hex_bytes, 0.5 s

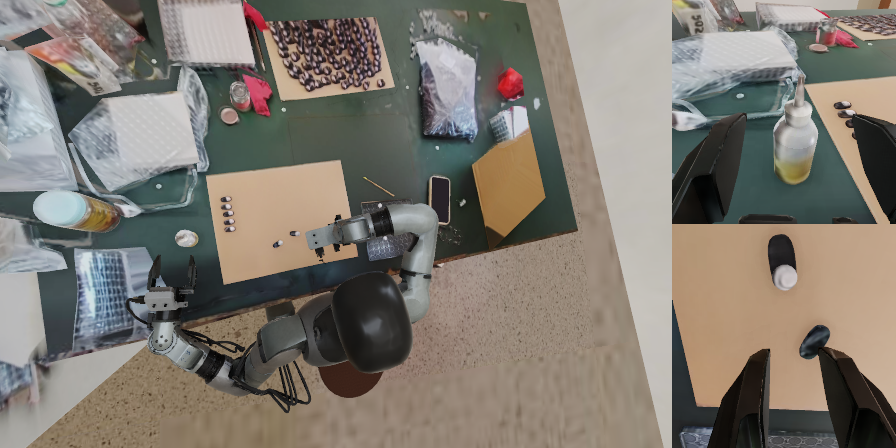R 219 803 55, 1 100 0, -24 0 97, 26. L -173 728 -15, 3 14 99, 100 -2 -3, 61. Camera 847, 28 95 10, 96 -28 0

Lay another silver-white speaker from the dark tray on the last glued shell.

45987C8178147F185FAC78008008008008008003F0
